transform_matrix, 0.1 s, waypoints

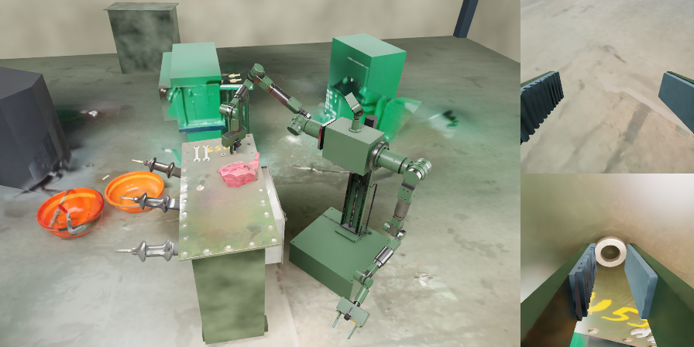R 435 -587 13, -6 -17 -98, 100 -4 -6, 25. L 641 407 -550, 75 1 -66, -2 -100 -4, 86. Base. Head -43 36. Camera 1683 813 1218, -59 -55 -59, -69 73 0
right matrix: 0.028 0.998 -0.063 0.435 0.984 -0.039 -0.174 -0.587 -0.176 -0.057 -0.983 0.013; gripper: 0.025
left matrix: 0.656 -0.017 0.755 0.641 -0.039 -0.999 0.011 0.407 0.754 -0.037 -0.656 -0.550; gripper: 0.086
base: 0.000 0.000 0.000
head: -0.752 0.620

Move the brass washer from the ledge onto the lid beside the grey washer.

right matrix: 0.018 0.998 -0.068 0.434 0.983 -0.030 -0.179 -0.586 -0.181 -0.063 -0.982 0.007; gripper: 0.041
left matrix: 0.653 -0.016 0.757 0.641 -0.034 -0.999 0.008 0.407 0.757 -0.030 -0.653 -0.550
head: -0.744 0.616
